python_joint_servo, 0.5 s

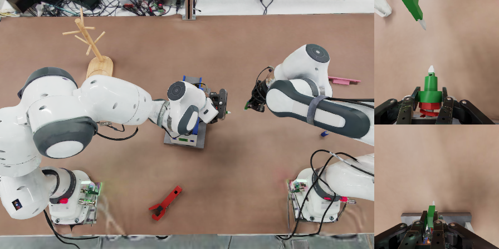R joints 10 -28 31 -157 37 139 111, 301 -234 216, 4 25 -97, -99 14 0, 12. L joints -59 33 -10 -114 -37 180 73, 316 -124 102, 15 -53 -83, -96 12 -25, 40. Camera -86 22 1039, 34 0 -94, -1 -100 0
right.servo_j([0.179, -0.485, 0.540, -2.736, 0.640, 2.427, 1.946])
right.gripper.move(0.012)
left.servo_j([-1.027, 0.575, -0.171, -1.994, -0.654, 3.150, 1.280])
left.gripper.move(0.040)

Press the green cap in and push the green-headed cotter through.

right.gripper.move(0.000)
left.servo_j([-0.959, 0.598, -0.226, -1.941, -0.642, 3.063, 1.280])
left.gripper.move(0.000)
